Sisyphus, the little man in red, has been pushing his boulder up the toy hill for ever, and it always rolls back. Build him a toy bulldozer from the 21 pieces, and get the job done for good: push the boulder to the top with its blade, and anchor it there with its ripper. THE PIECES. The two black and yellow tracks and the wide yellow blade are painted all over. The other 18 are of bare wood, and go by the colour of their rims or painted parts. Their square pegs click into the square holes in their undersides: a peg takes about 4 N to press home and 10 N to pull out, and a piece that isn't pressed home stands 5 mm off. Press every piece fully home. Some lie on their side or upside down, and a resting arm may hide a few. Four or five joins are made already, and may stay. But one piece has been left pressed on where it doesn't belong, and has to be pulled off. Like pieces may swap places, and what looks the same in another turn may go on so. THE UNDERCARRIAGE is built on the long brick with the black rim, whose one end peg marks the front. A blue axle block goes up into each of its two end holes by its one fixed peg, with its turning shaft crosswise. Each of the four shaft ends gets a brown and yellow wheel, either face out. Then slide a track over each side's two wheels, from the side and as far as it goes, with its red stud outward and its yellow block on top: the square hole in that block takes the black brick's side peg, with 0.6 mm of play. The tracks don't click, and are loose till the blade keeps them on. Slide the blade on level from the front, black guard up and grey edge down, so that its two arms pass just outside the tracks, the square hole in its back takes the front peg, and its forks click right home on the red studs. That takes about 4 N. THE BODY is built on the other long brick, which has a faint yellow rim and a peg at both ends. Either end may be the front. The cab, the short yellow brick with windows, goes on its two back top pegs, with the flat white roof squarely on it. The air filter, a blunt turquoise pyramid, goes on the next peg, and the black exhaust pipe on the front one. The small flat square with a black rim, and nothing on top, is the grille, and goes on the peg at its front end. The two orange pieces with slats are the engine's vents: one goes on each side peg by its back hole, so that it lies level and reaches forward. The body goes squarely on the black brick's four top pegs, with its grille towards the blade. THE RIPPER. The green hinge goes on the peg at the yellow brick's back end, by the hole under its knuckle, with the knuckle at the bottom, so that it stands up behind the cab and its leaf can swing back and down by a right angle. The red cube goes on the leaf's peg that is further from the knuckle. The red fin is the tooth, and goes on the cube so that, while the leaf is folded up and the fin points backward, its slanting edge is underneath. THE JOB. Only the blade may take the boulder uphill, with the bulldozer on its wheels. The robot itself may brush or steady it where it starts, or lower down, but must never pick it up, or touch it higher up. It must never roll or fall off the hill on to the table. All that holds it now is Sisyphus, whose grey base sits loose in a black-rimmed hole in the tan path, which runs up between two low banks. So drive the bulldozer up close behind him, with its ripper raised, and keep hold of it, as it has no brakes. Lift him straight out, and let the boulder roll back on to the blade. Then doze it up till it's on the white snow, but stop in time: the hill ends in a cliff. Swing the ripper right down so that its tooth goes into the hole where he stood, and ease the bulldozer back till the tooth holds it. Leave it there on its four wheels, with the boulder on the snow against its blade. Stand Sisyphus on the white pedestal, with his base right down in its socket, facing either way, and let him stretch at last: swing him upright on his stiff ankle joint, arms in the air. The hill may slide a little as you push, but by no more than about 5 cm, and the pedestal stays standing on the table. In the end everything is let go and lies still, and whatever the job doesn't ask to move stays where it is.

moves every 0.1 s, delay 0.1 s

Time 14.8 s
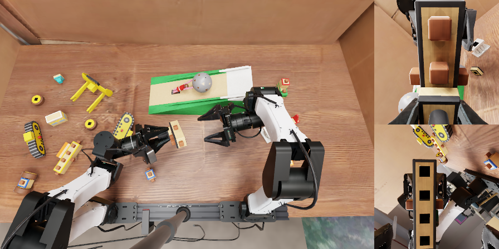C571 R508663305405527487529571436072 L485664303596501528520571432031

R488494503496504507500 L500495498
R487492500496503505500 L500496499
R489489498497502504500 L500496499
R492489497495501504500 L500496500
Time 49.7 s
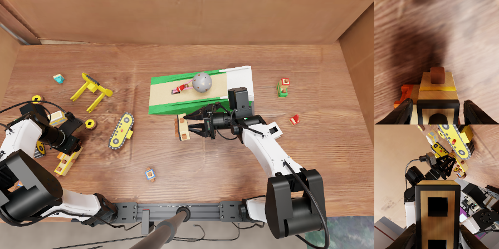C571 R495666312403524501517571431031 L387704301503600500590497456043

L499498499
L499498499
L499498499
L499498499
L499498499
L499498499
L497491502502500502500
L495484505503500503500
L494479506504500503500
L493475508504500503500
L494473506503500502500
L495472506503500502500
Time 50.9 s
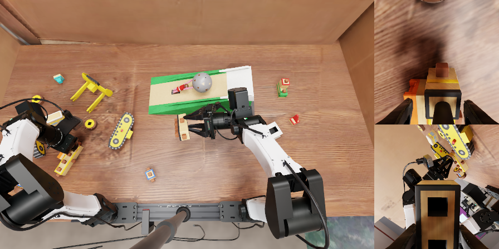C571 R495666312403524501517571432031 L386700302502600502590499456043

L495471508503499502500
L494470510504498502500
L492473514505496503500
L491476516506495503500
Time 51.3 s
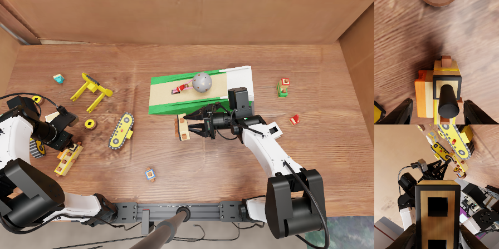C571 R495666312403524501517571432031 L384693304501600503590501456043

L490478519507492503500
L490479522507491503500
L486480529509488503500
L484482536512486503500
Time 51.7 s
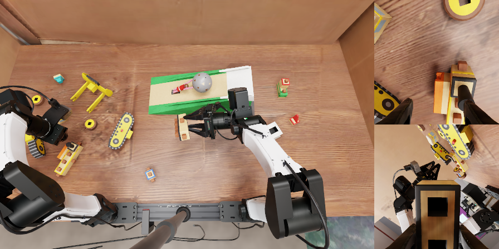C571 R495666312403524501517571432031 L381687309496599510592508461043

L489490528508489501500
L489503529509488500529
L488512535511487500529
L487516539513485500514
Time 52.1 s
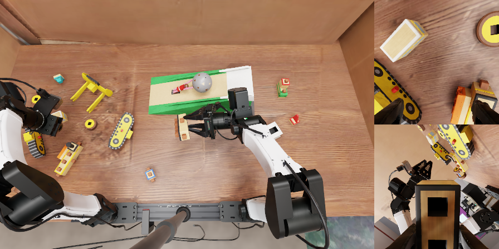C571 R495666312403524501517571432031 L375682318488597523595518474064

L491521536512484497500
L494523534512485496500
L496526532511485494500
L497525532512486493500
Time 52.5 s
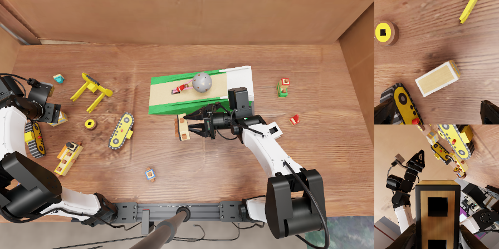C571 R495666312403524501517571432031 L367683332478589539596527492071

L497523532513486493500
L498521531514486493500
L499520531514487492500
L500520529514488491500
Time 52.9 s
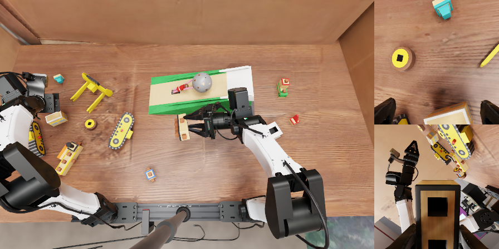C571 R495666312403524501517571432031 L362684344471579553595528511071

L501520529514489490500
L502520527515489490500
L503520527515490489500
L504531526515491488500
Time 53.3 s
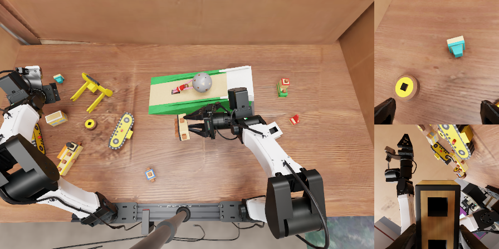C571 R495666312403524501517571432031 L358683355465566566594522528071

L504541526515492488500
L507553521512493487500
L509557516509495487500
L511548510505497489500
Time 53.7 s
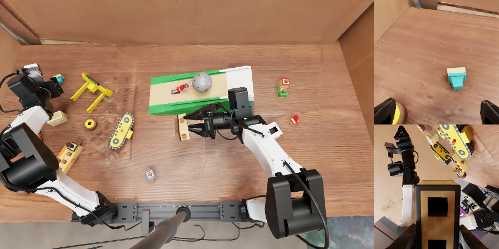C571 R495666312403524501517571432031 L355688364461552576591511539071

L509538510503498491500
L507530512502499493500
L506527514502500494500
L505522512501501495500
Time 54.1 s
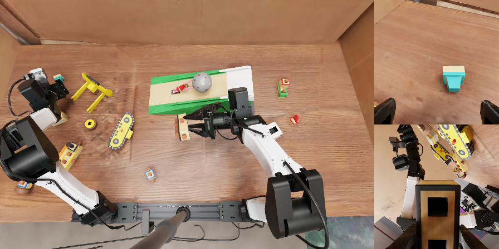C571 R495666312403524501517571432031 L355697367461549578590504543071

L504513514501501496500
L502506517502501498500
L501504518503501498500
L505510513
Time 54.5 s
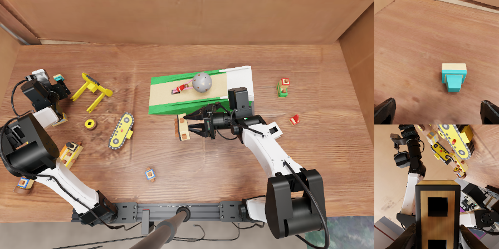C571 R495666312403524501517571432031 L354699369461549578590502543071

L507514508499501497500
L509515505498502496500
L508514505499501497500
L508514505499501497500
L508514505499501497500
L508514505498501497500
L508514505498501497500
L508514505499501497500
L508514505499501497500
L507514505498501497500
L508514505498501497500
L507514505499501497500
L507514505499501497500
L508514505498501497500
L508514505499501497500
L506512510500501497500
L504510515500501498500
L503510520
